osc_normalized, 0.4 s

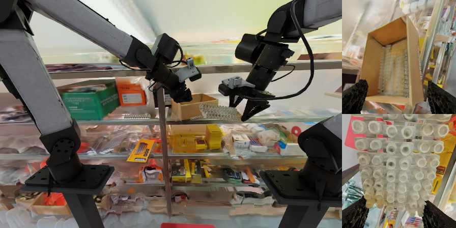R 165 -179 440, 14 30 -94, 92 30 23, 62. L 288 -15 479, 62 -54 -56, -77 -32 -55, 73. Camera -245 1 598, 93 9 -37, 8 -100 -4

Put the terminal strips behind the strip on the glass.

[0.000, 0.028, -0.017, -0.010, 0.005, 0.032, 0.52, -0.309, 0.147, 0.090, -0.166, 0.134, -0.020, -0.76]
